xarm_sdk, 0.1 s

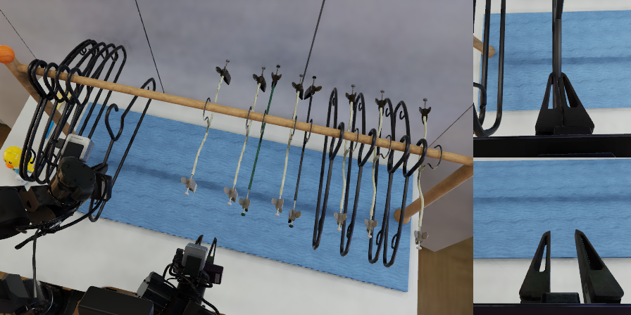R 215 -60 126, 92 0 -38, 0 -100 -1, 28. L 289 182 251, 75 1 -66, -1 -100 -2, 4. Camera 51 -167 982, 41 10 -91, 24 -97 0
right.set_servo_cartesian([215.0, -59.8, 126.4, -179.0, -67.4, -1.0])
right.set_gripper_position(247)
left.set_servo_cartesian([289.1, 182.2, 251.4, -178.2, -48.5, -1.8])
left.set_gripper_position(33)

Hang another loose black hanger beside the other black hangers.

right.set_servo_cartesian([213.8, -125.1, 146.3, -180.3, -66.7, 0.0])
right.set_gripper_position(251)
left.set_servo_cartesian([288.5, 221.6, 294.9, -179.7, -49.5, 0.2])
left.set_gripper_position(0)
